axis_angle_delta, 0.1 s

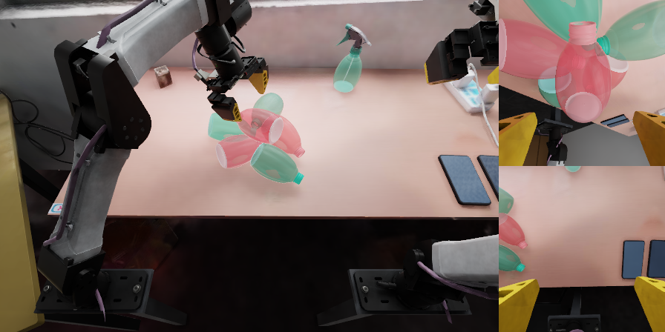R 272 -358 297, 43 -1 -90, 0 -100 1, 94. L 375 2 162, -10 -40 -91, 82 -55 15, 94. Camera -87 -6 545, 59 1 -81, 0 -100 -1

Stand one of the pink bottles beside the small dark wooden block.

left position: -0.5 -1.7 -3.1; rotation: 0.67 0.18 -0.72 1.0
